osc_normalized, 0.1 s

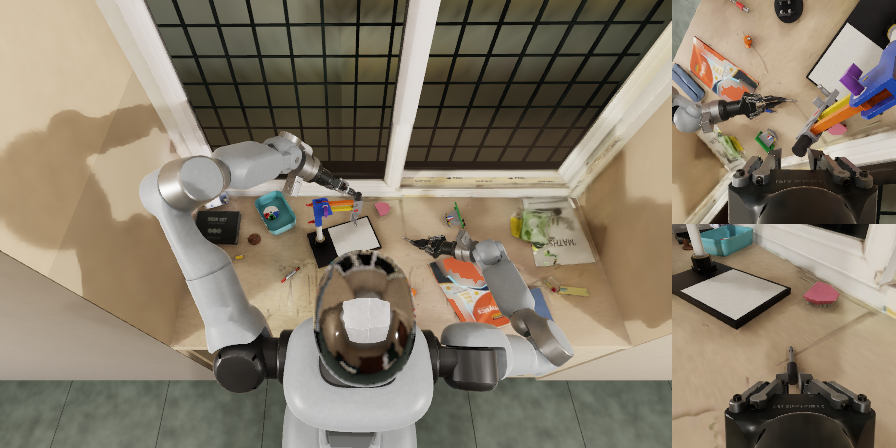R 521 -253 12, 45 68 -58, 83 -56 0, 12. L 537 -2 323, 11 -63 -77, 60 66 -46, 32. Camera -151 26 1309, 50 2 -86, 0 -100 -2

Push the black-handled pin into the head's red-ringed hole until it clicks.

[0.004, -0.002, 0.100, 0.000, 0.000, 0.000, 1.00, 0.009, 0.010, -0.037, 0.013, -0.068, -0.076, 0.37]
